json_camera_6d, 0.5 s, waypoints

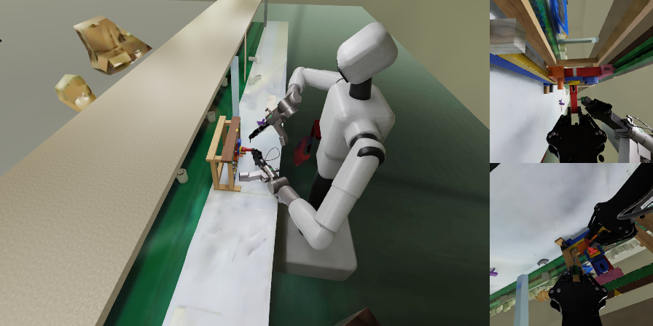R 37 -141 1200, -64 47 61, -53 31 -79, 13. L 44 -61 1181, -42 -66 63, 3 -70 -71, 15. Camera 906, 0 -70 -71
{"right": {"position": [0.037, -0.141, 1.200], "rotation": [0.563, 0.825, -0.050, -0.529, 0.313, -0.789], "gripper": 0.013}, "left": {"position": [0.044, -0.061, 1.181], "rotation": [-0.908, 0.280, -0.312, 0.029, -0.701, -0.712], "gripper": 0.015}}

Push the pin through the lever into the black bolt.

{"right": {"position": [0.017, -0.120, 1.144], "rotation": [0.686, 0.610, 0.398, -0.160, 0.659, -0.735], "gripper": 0.000}, "left": {"position": [0.045, -0.061, 1.180], "rotation": [-0.908, 0.280, -0.311, 0.028, -0.701, -0.712], "gripper": 0.000}}
